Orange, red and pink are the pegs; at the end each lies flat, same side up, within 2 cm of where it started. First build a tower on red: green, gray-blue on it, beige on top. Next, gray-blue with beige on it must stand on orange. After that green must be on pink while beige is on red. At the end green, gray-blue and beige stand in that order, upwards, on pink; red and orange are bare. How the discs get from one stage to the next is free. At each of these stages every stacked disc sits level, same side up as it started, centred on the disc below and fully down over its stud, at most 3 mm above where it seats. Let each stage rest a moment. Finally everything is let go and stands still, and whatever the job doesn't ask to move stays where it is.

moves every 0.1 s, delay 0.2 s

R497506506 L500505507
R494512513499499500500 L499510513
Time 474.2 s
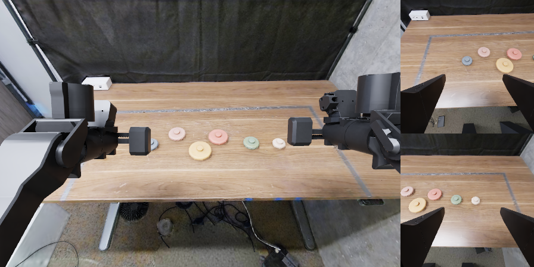C546 R574593337499563578600500502087 L451596333501567574600501498087

R490523524498498500500 L499521526
R486530532498497500500 L498529535501499500500
R482540539498496500500 L498539543
R480544543498496500500 L497543546
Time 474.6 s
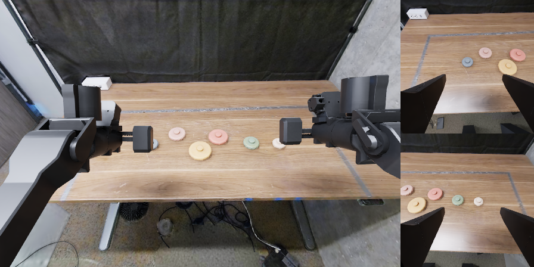C546 R570599344497564576600500504087 L451602340501568574600500498086

R480548543497497500500 L497546546501499500495
R481548541497497500500 L497546545501498500495
R483550539497496500500 L497548543
R484551538497496500500 L498549542501499500500
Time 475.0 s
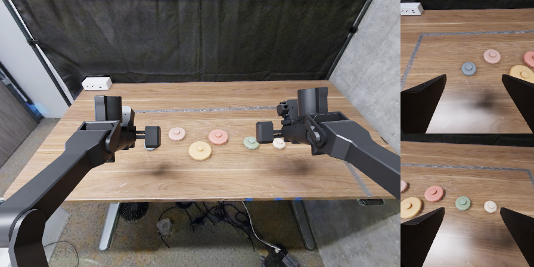C546 R562618360493568573600500510087 L450620358500567574600500499081

R486548532498497500500 L498545535
R487545527498497500500 L499542529502499500500
R492530519 L498529520
R496521512499498500500 L500519513
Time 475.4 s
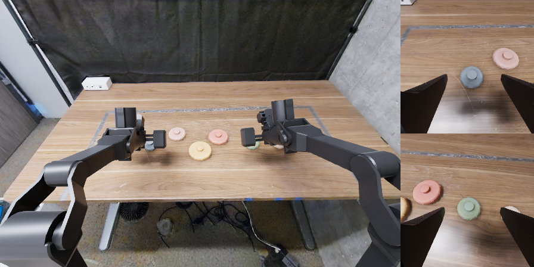C546 R557637372490570570599500514087 L449638372499567575600500501082

R498510506 L500508506
R499503502 L501502503
hold
hold
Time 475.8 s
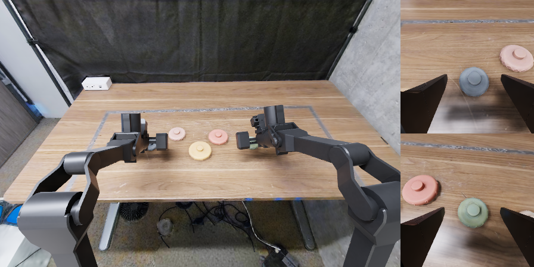C546 R554647378488571569599501517087 L448647377498566575600500502082

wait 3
R500506506
R499511511
R499519510
R500525507
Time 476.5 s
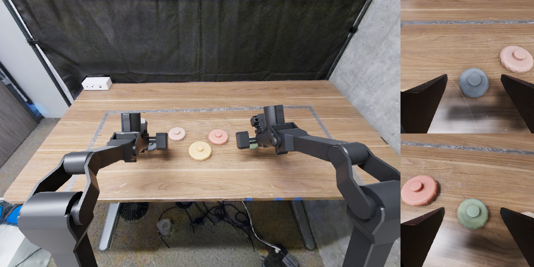C546 R554648379488571569599501517087 L448647377498566575600500502082

R500523504
R500517502
R500507501500500499468
R500502500500500500468
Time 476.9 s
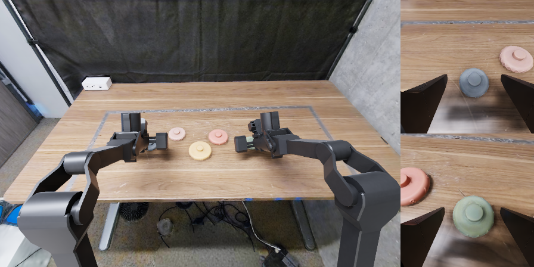C546 R554657381488571569599501517087 L448647377498566575600500502082

R501500500500500500482
R500500500500500500493
R499501500500500500493
R501499500501501500493
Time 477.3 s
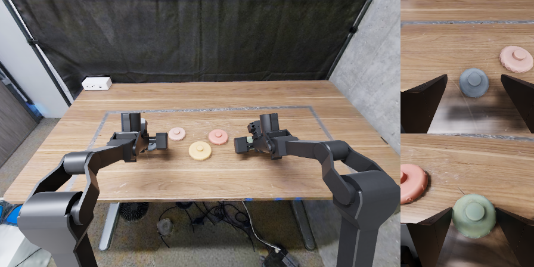C546 R554658381488572569599500517062 L448647377498566575600500502082

R499493500500500500490
R498486501500498500490
R484476505501494500490
R471473507500490500504
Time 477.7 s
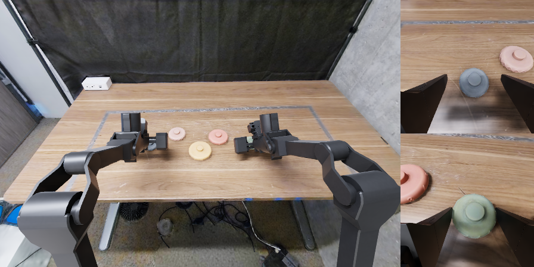C546 R554657381488572569599500517062 L448647377498566575600500502082

R460479509500488500500
R455487511500488500500
R465497509500491500490
R477500506500494500490
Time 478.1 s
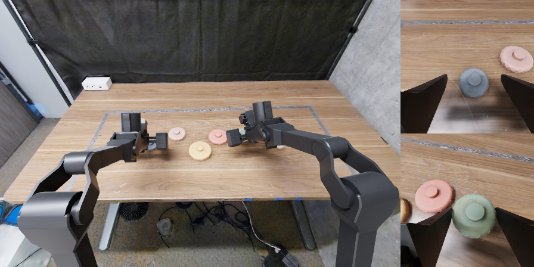C546 R542648384479571567595500530062 L448647377498566575600500502082

R491500503
R497500501500500500504
hold
hold
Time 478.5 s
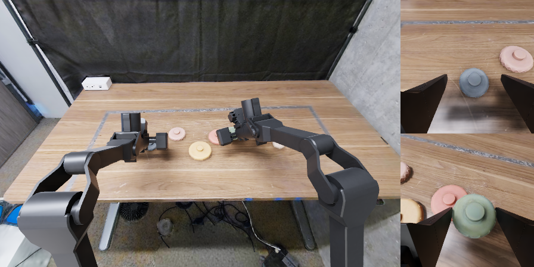C546 R534648386474572565593500537062 L448647377498566575600500502082

R500499501501500500490
hold
R493501502
R485499505500500500504
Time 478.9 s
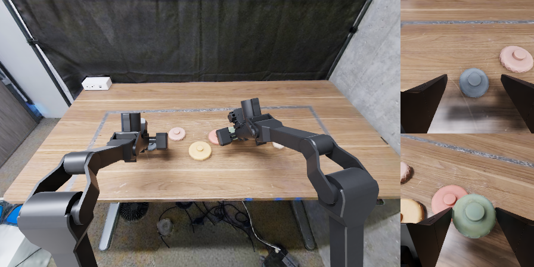C546 R533648386474571565593500537062 L448647377498566575600500502082

R475499508
R469500509
R473501508500500501490
R480503506
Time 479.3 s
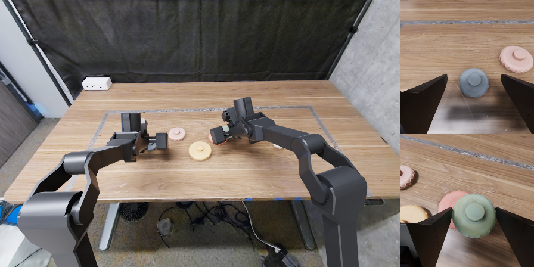C546 R526648388474571565593500538062 L448647377498566575600500502082

R491504505
R496505502500500500504
R500507501
R500507500
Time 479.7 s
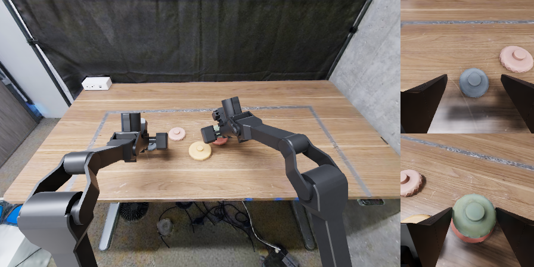C546 R519650390473571565593500538062 L448647377498566575600500502082

R500509500500500500490
R499507500
R500504501
R500501500500501500504
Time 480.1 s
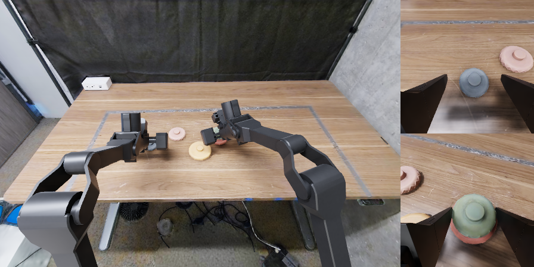C546 R519652390473571565593500538062 L448647377498566575600500502082

hold
hold
R500500501500500500490
hold
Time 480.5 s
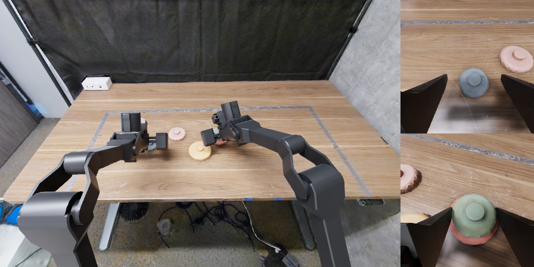C546 R519653390474571565593500537062 L448647377498566575600500502082

hold
R501499500500500500504
hold
hold
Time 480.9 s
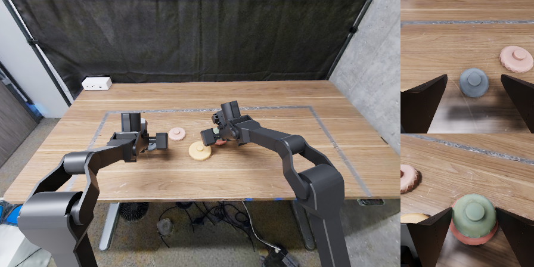C546 R519653390474571565593500537062 L448647377498566575600500502082

R500500500500500500490
hold
hold
R500500500500500500504
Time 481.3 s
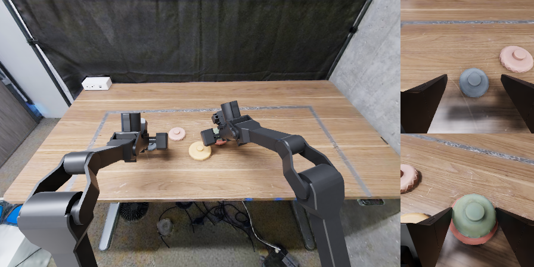C546 R519653390474571565593500537062 L448647377498566575600500502082

R500500500500500501519 L500506504
R500500500500500500518 L501512508
R501492500500500500511 L501519508
R502483499 L501523505
